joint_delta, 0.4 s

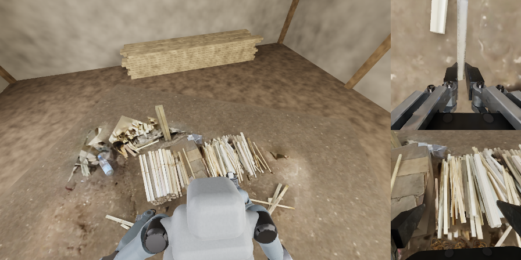R joints -90 66 22 116 22 -27 10, 424 -209 245, 81 12 -57, 14 -99 -1, 101. L joints 107 -38 -23 -107 -125 -16 -54, 120 424 77, 2 17 -99, 98 -19 -1, 10. Camera -67 44 1472, 63 -2 -78, -7 -100 -3

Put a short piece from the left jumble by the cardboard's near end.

L443483591467566514468490
